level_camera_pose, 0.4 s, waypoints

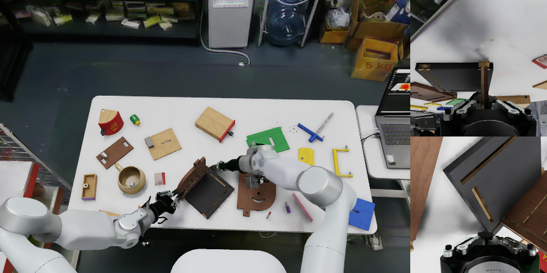R -2 1329 544, -67 71 22, -74 -61 -28, 0. L -107 1270 429, 58 50 64, -74 0 67, 12. Camera 1338, -2 89 46, 100 2 0
R500832386433571522426439472000 L473817357558550564426500567012

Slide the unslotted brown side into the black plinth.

L476817360558550564426500567000
